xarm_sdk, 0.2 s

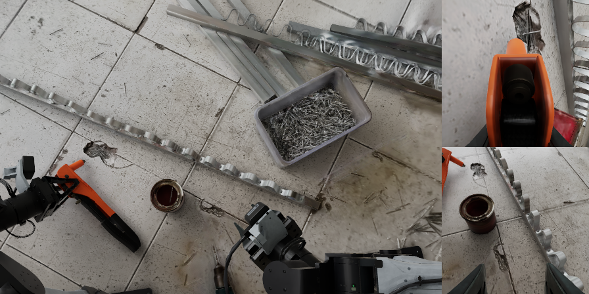R 145 -17 201, 67 50 -55, 61 -79 2, 45. L 285 364 52, 36 -68 -64, 29 -57 77, 30. Camera 109 42 1049, 21 -3 -98, -15 -99 0
right.set_servo_cartesian([144.9, -16.6, 201.3, 177.5, -56.7, 39.4])
right.set_gripper_position(390)
left.set_servo_cartesian([284.8, 363.9, 51.9, 129.6, -0.4, 27.7])
left.set_gripper_position(256)

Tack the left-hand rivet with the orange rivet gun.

right.set_servo_cartesian([144.8, -16.7, 201.4, 177.5, -56.7, 39.5])
right.set_gripper_position(388)
left.set_servo_cartesian([283.2, 353.7, 41.7, 123.9, 1.8, 29.1])
left.set_gripper_position(0)
